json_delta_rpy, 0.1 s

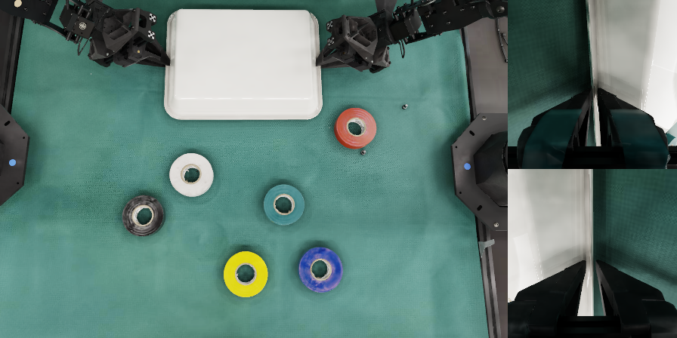R 207 -147 20, -1 67 -74, 1 -74 -67, 5. L 203 155 18, 0 -67 -74, 0 -74 67, 5. Camera -131 3 678, 19 -3 -98, 1 -100 3

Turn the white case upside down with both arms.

{"right": {"position": {"x": -0.6, "y": -0.3, "z": -0.9}, "grip": 0.00}, "left": {"rotation": {"roll": 0.2, "pitch": 0.0, "yaw": 0.0}, "grip": 0.00}}
